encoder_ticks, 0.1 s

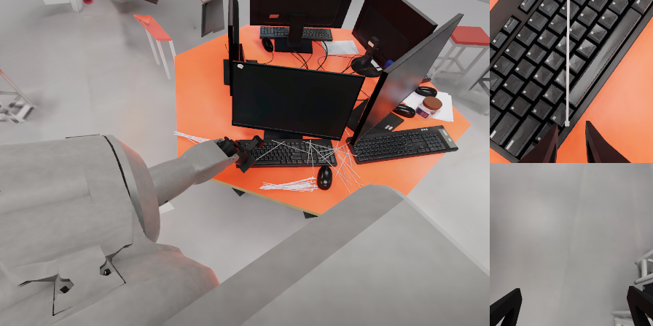R joints 6 -8 -1 97 0 -41 0, 594 -289 151, 78 -8 -63, 0 -99 13, 89. L joints -25 30 14 -91 24 42 9, 396 538 43, 51 7 -86, 8 -100 -4, 23. Torso joints -158. Base. Head 58 58. Camera 80 82 875, 30 47 -83, 84 -54 0
2114,1958,2041,3157,2044,1583,2047,89,1764,2391,2203,1011,2324,2526,2145,23,-158,0,0,2048,2713,2702

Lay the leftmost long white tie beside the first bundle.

2114,1958,2041,3157,2044,1583,2047,89,1764,2405,2189,1018,2344,2518,2137,24,-158,0,0,2048,2713,2702
